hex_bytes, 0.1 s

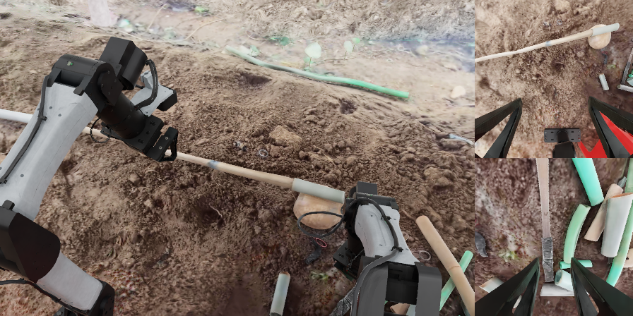R 265 820 448, 19 98 -2, 68 -15 -72, 47. L -168 573 609, 25 90 36, 84 -1 -55, 98. Camera 1240, 0 71 71, 100 0 0

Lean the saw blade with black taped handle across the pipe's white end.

80080080080080080087C800800800800800800000
